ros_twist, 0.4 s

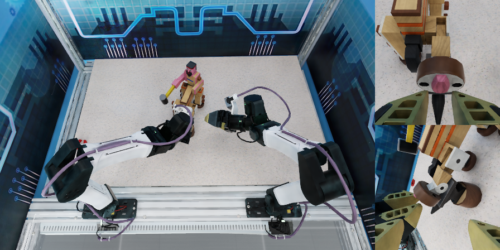R 299 -82 147, 32 86 -40, 27 -49 -83, 64. L 288 24 130, 69 -26 -67, -35 -94 1, 23. Camera -165 -2 933, 49 1 -87, -1 -100 -2

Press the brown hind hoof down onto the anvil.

right_twist: {linear: {x: 0.000, y: 0.000, z: 0.000}, angular: {x: 0.00, y: 0.00, z: 0.00}}
right_gripper: {position: 0.064}
left_twist: {linear: {x: 0.023, y: -0.008, z: 0.008}, angular: {x: 0.00, y: 0.00, z: 0.00}}
left_gripper: {position: 0.023}
